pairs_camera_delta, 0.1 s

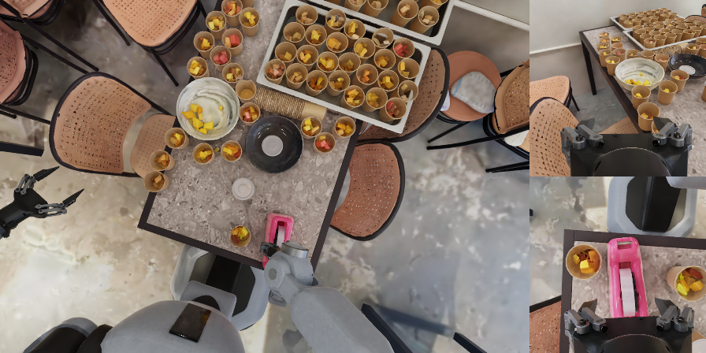R 52 216 896, -1 6 100, -97 -23 1, 88. L -522 6 791, 53 -58 62, 75 66 -2, 90. Camera 1053, 0 -5 -100

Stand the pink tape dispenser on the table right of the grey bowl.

R: position x=-10 y=+0 z=-1 rotation rx=+0.5 ry=+0.3 rz=-3.6 grip=+1
